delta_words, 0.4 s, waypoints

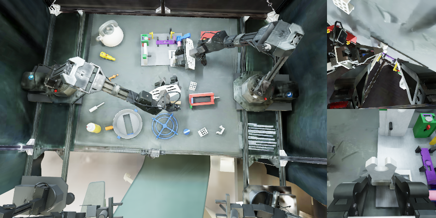R 57 981 436, -70 72 -2, -4 -1 100, 37. L 33 945 335, 27 57 78, -84 54 -11, 50. Camera 1016, 0 98 18, 100 0 0

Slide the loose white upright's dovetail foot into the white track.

R left 1 up 1 away 14 cw 1 tipleft 1 close 37 L right 0 close 1
